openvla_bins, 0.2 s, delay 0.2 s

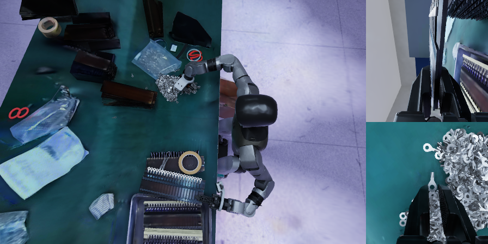R 1 -170 1277, -27 57 77, -78 -60 17, 10. L 61 318 986, -97 -24 4, -3 29 96, 6. Camera 1208, -1 -30 -95

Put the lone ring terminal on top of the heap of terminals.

117 119 131 123 130 164 0 125 153 126 127 142 115 0
